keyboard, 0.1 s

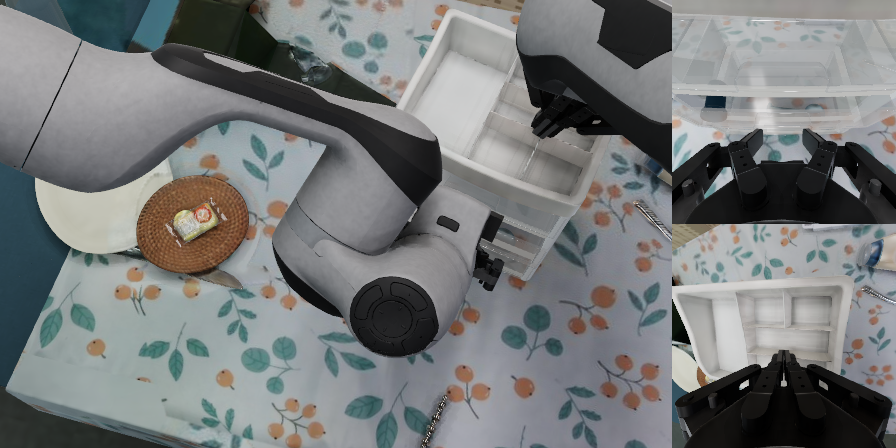R 222 615 420, -20 97 15, 86 24 -45, 1. L 142 791 363, 29 77 56, 88 0 -47, 54. Camera 862, 0 90 44, 100 0 0

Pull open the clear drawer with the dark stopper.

R> x1 L> a6 s12
